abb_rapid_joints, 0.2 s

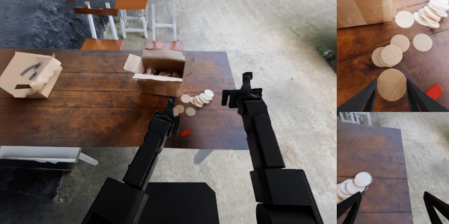R joints -6 8 0 -86 -1 0 36, 609 -275 124, 83 -10 -55, -3 -99 13, 99. L joints 1 6 -21 83 -6 2 -47, 516 11 52, 60 -21 -77, -33 -94 0, 46. Torso joints 17. Base. Camera 218 23 641, 49 -1 -87, 0 -100 1
T_ROB_R: MoveAbsJ [-6.3,8.3,-0.4,-85.7,-0.7,-0.4,36.0], vmax, fine, tool0;
T_ROB_R: g_MoveTo 99.1;
T_ROB_L: MoveAbsJ [1.0,6.3,-21.0,83.3,-5.6,2.2,-47.0], vmax, fine, tool0;
T_ROB_L: g_MoveTo 46.0;
Set_torso [16.6];
Set_base [0.0,0.0,0.0];

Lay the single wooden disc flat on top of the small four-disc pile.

T_ROB_L: MoveAbsJ [1.0,6.3,-21.0,83.5,-5.6,2.2,-47.0], vmax, fine, tool0;
T_ROB_L: g_MoveTo 41.3;
Set_base [0.0,0.1,0.0];
